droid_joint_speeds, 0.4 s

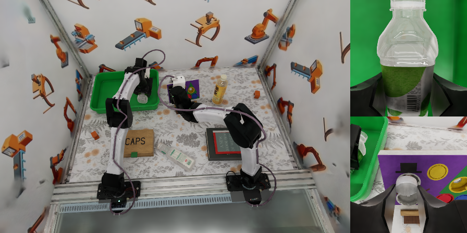R joints 44 113 74 19 34 12, 456 9 144, 95 14 -28, 15 -99 1, 31. L joints -12 147 138 -59 -4 -1, 543 198 37, 38 -3 -93, -15 -99 -3, 55. Camera -193 27 950, 52 -1 -85, -5 -100 -2

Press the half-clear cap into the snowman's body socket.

[0.00, 0.00, 0.00, 0.00, 0.00, 0.00, 0.72, 0.00, 0.00, 0.00, 0.00, 0.00, 0.02, 0.15]
